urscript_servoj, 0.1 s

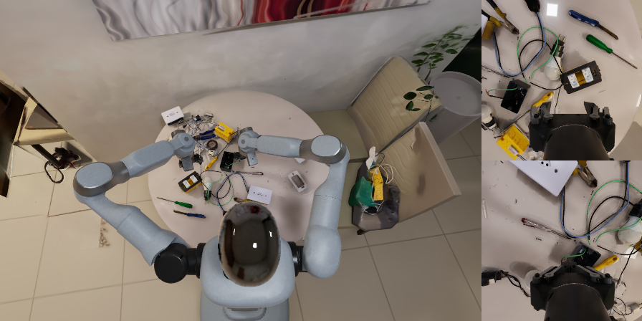R joints 35 78 -94 83 -23 30 -39, 550 18 118, 21 16 -96, -31 94 9, 2. L joints 129 39 -76 -104 9 -21 58, 490 250 170, 17 0 -99, -25 97 -4, 70. Camera -115 18 1378, 46 0 -89, -1 -100 0
servoj([0.6110, 1.3552, -1.6330, 1.4428, -0.4081, 0.5181, -0.6864]) # right
rq_move(250) # right
servoj([2.2584, 0.6839, -1.3269, -1.8114, 0.1623, -0.3728, 1.0058]) # left
rq_move(80) # left

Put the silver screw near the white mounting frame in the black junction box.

servoj([0.5836, 1.4291, -1.6158, 1.3905, -0.5248, 0.5504, -0.5971]) # right
rq_move(255) # right
rq_move(79) # left
